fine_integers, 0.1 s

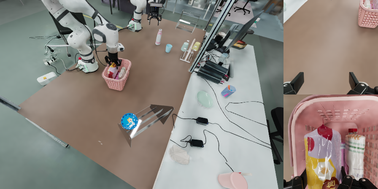R 317 -545 173, -7 -1 -100, 96 26 -8, 62. L 416 90 324, 25 -56 -79, -91 -42 0, 88. Camera 838 -1155 884, -20 54 -82, 89 44 8
31686,-54467,17317,-18852,-24495,879,6196,41556,9036,32438,22584,-14439,7693,8800

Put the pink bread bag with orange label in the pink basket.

31720,-54536,16510,-18857,-24520,858,6221,41542,9053,32423,22576,-14458,7722,8754
